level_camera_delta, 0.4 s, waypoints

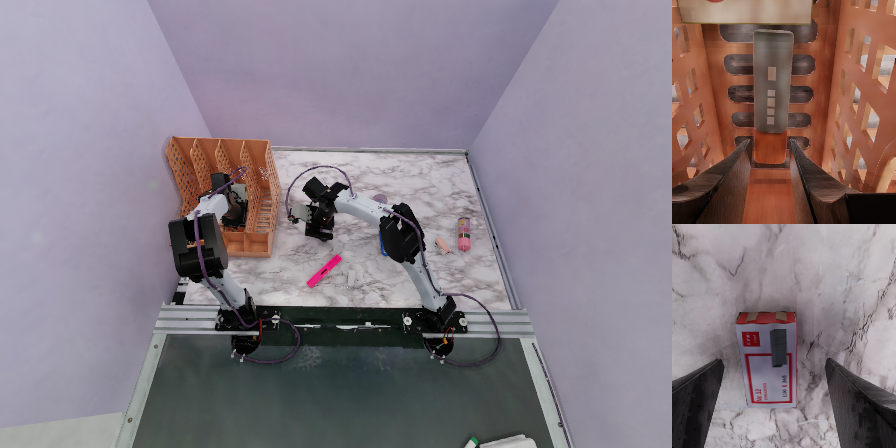R -33 918 501, -34 94 -1, -2 0 100, 71. L -343 907 517, -2 93 36, 100 3 -3, 25. Camera 939, 2 86 50, 100 -2 0

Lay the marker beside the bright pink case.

R498504497500499501501 L499505501499500500501
